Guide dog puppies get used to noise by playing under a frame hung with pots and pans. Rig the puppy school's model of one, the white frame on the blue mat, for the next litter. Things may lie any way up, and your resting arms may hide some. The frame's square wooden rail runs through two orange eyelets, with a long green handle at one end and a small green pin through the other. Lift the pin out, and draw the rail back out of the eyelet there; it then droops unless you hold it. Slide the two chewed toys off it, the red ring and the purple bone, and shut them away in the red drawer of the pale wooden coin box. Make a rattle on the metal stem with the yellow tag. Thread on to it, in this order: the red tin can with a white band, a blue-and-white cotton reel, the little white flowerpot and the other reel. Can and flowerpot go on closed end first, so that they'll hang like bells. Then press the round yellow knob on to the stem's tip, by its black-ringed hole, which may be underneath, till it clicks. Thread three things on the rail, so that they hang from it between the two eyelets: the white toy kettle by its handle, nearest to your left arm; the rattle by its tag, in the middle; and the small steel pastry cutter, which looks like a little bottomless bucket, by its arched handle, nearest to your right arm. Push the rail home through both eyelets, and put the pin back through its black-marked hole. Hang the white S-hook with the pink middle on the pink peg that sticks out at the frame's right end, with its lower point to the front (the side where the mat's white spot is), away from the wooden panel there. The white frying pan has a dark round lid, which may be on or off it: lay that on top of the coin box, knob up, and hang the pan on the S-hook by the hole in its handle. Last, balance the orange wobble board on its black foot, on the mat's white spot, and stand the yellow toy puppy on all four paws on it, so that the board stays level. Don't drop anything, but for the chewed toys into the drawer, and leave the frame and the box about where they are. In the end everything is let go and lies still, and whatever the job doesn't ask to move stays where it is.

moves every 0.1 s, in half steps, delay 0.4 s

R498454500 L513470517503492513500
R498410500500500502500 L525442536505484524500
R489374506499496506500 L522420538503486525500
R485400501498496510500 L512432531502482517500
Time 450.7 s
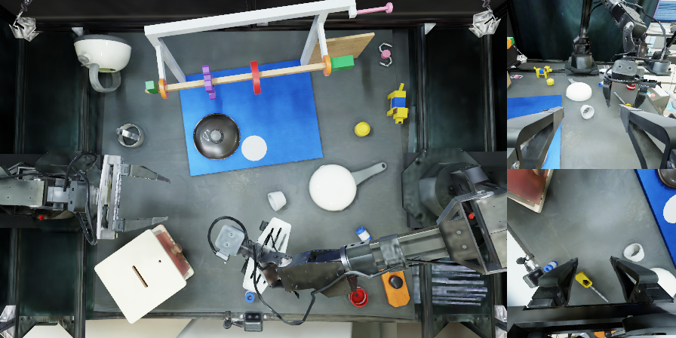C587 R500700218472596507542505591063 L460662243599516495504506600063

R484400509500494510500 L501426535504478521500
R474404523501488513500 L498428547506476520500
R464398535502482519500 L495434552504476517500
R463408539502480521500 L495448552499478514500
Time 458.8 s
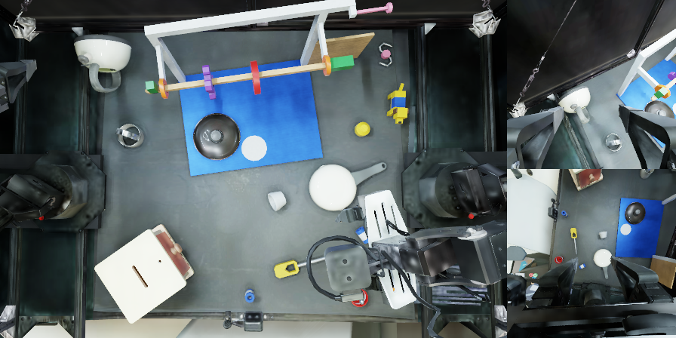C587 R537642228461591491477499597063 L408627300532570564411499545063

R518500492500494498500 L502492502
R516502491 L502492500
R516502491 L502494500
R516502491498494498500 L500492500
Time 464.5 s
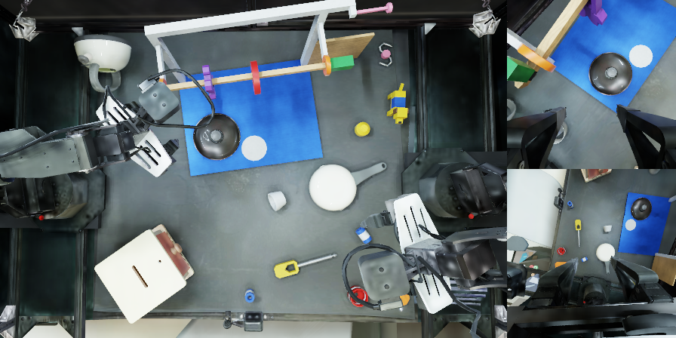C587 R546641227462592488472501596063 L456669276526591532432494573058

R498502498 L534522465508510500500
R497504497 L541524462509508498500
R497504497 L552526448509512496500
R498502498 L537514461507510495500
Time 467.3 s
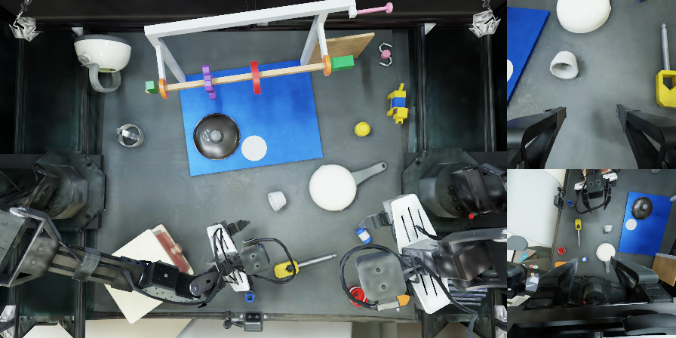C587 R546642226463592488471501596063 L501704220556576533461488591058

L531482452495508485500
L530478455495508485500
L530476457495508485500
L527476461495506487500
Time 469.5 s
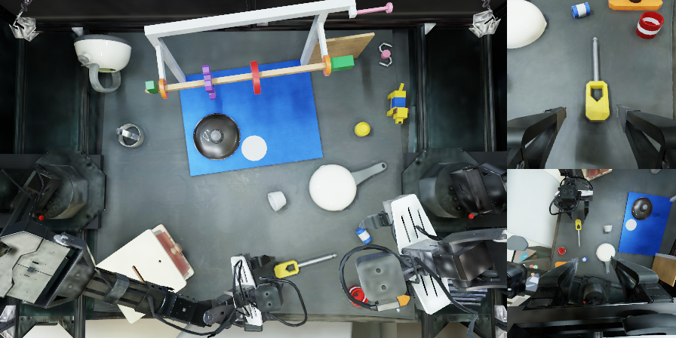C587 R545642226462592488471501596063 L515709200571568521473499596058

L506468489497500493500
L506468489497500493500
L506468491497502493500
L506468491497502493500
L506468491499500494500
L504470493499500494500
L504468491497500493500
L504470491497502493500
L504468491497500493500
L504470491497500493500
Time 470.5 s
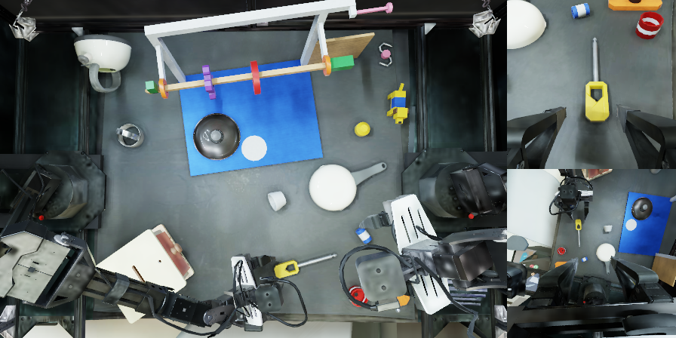C587 R545642226462592488471501596063 L515709200571568521473499596058

L504470493497500493500
L506470493497500493500
L504470491
L504470491
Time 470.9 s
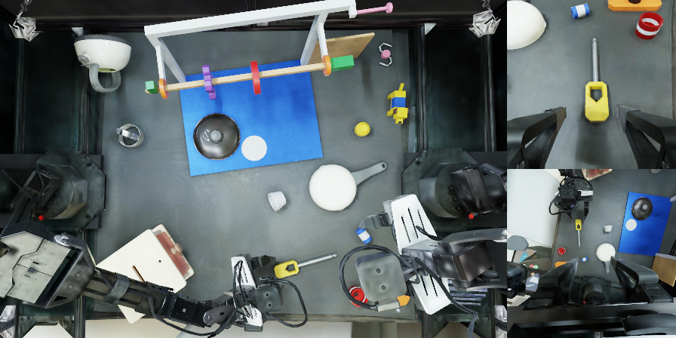C587 R545642226462592488471501596063 L515709200571567521473499596058

R505524489499516494500 L513484495497502493500
R509548479497530487500 L525498497497502493500
R513566470496538483500 L531510501
R513572470498538483500 L532512503
R511570468497540485500 L528504504
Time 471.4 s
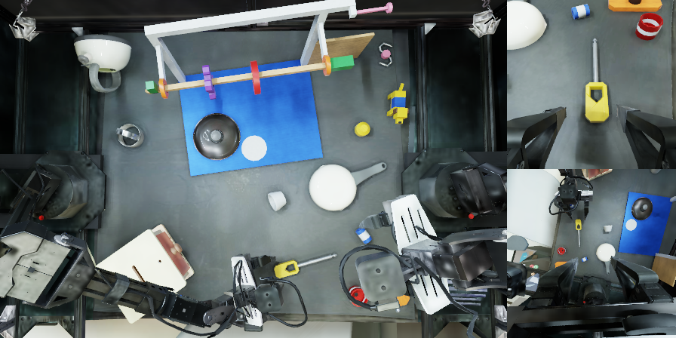C587 R545642226463592489475502597063 L515709200571567521473499596058

R513570468497540485500 L523498505
R514570466497540485500 L518488504497498493500
R514572466497540485500 L514480503497500493500
R516572465497540485500 L512478503
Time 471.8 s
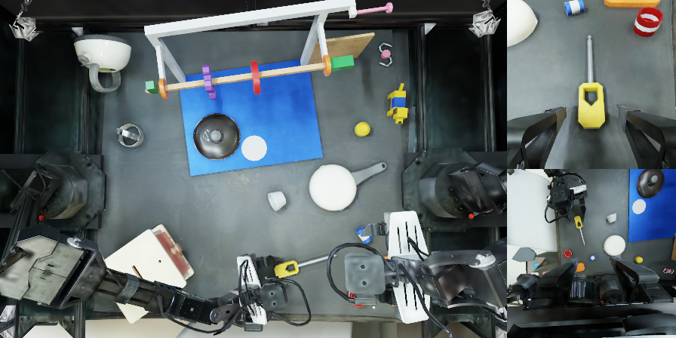C587 R547653219470595494500507600063 L519715199572567520474499597058

R518570465497540487500 L507480504
R520570465497540487500 L507478506
R522572466497540485500 L507480506
R524570464497540485500 L507480504
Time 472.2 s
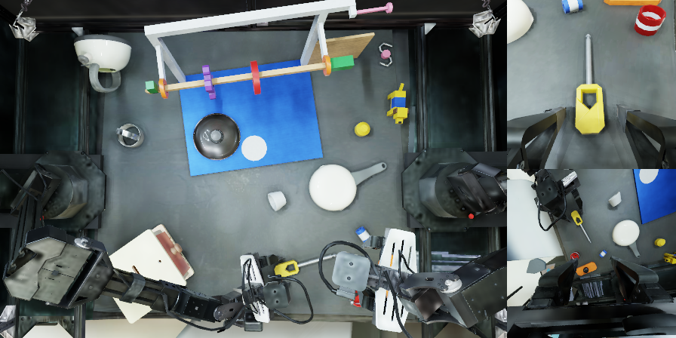C587 R549665212477597497527509596063 L520716199573566519475500597058

R525570462497540487500 L507480506
R527568463499540487500 L507480506
R529570463499540487500 L507480504
R531568462499542487500 L507480506
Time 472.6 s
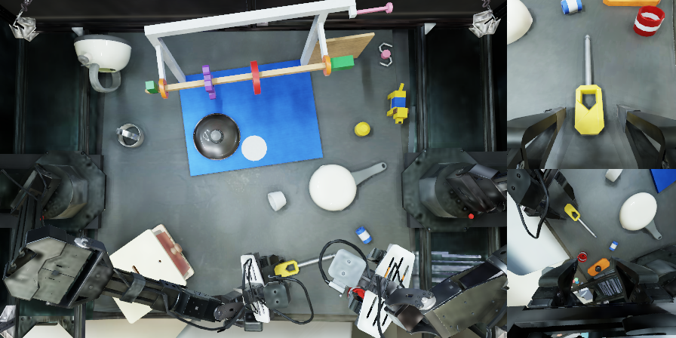C587 R552676205485599499552509585063 L520716199573566519475500597058

R532570464501542488500 L507480506
R532564466501538488500 L507478504
R529556471500532490500 L507480506
R525546479500526492500 L507480506
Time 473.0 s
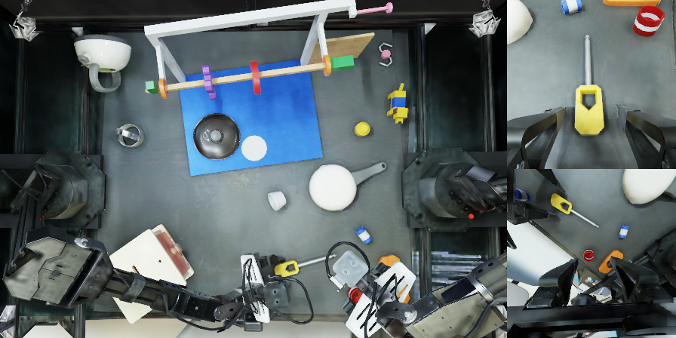C587 R556688196491600500573507568063 L520716199573566519475500597058

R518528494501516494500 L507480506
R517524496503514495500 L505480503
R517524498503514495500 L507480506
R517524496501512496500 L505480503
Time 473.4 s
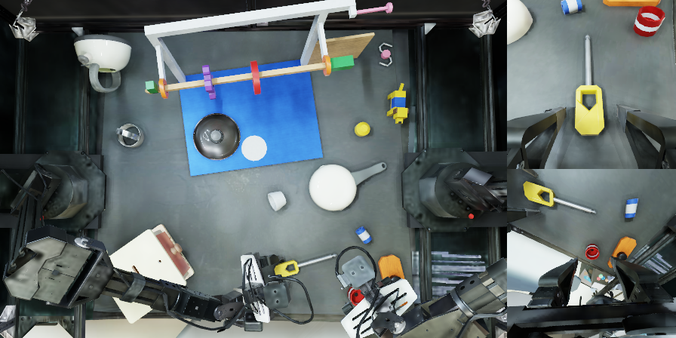C587 R560697189497600500587503550063 L520716199573566519475500597058

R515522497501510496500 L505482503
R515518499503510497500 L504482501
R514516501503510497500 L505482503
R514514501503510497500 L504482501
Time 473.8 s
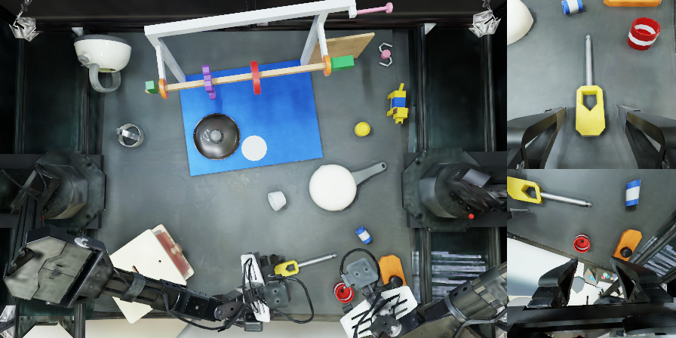C587 R562701187499600499590501543063 L520716199573566519475500597058

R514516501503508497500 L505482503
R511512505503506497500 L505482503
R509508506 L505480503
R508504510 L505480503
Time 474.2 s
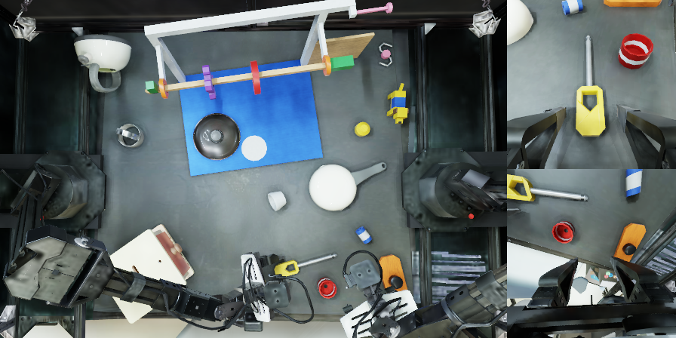C587 R563703185500600499593500537063 L520716199573566519475500597058

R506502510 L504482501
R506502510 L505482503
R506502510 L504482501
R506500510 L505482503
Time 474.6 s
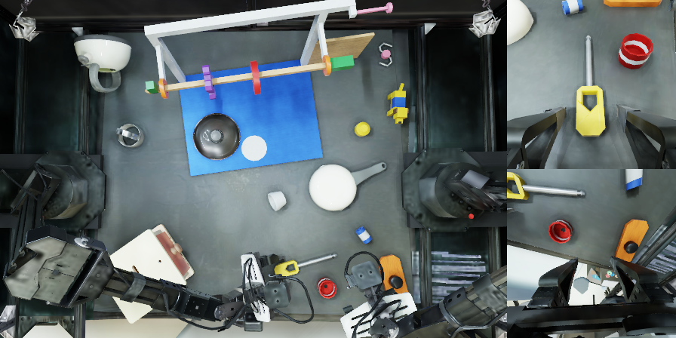C587 R564705184501600499594499535063 L520716199573566519475500597058

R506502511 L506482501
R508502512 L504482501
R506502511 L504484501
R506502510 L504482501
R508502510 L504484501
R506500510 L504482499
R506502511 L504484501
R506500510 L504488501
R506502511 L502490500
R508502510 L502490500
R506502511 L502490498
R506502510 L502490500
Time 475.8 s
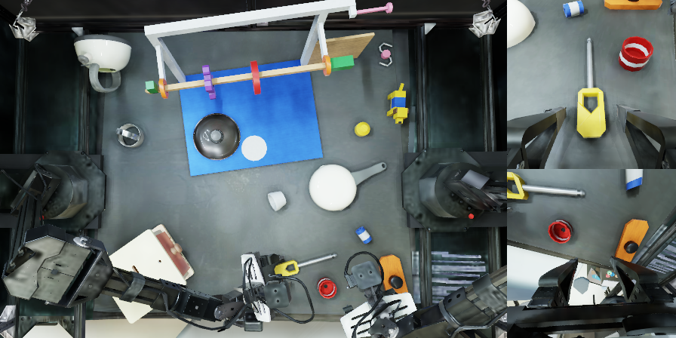C587 R564705184501600499594499535063 L521714200573565519474501597058

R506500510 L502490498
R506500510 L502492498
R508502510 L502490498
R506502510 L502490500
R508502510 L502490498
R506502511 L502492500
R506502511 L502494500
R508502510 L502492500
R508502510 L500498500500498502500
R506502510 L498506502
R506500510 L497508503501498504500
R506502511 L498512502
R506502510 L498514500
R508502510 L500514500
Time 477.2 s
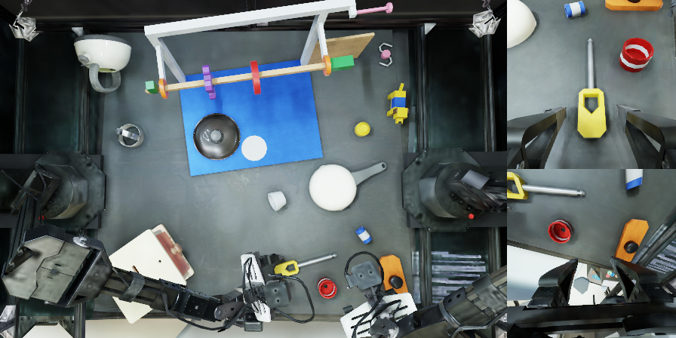C587 R564705184501600499594499535063 L520714200573566519473501596058

R506500510 L500512498
R506502511 L500512500
R506502510 L500512500502502502462
R506502510 L500512500502502502462
